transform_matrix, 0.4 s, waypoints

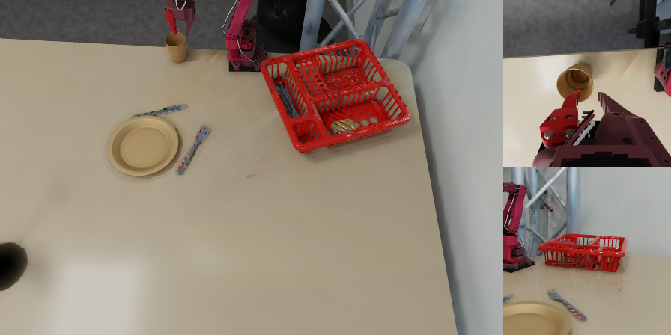R -23 -170 96, -2 -8 -100, 14 99 -8, 22. Camera 694 11 740, -45 0 -89, 0 100 0
matrix: -0.990 0.140 -0.022 -0.023 0.141 0.987 -0.077 -0.170 0.011 -0.080 -0.997 0.096; gripper: 0.022

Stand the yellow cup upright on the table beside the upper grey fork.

matrix: -0.989 0.145 -0.023 -0.025 0.147 0.986 -0.081 -0.172 0.011 -0.083 -0.996 0.072; gripper: 0.023
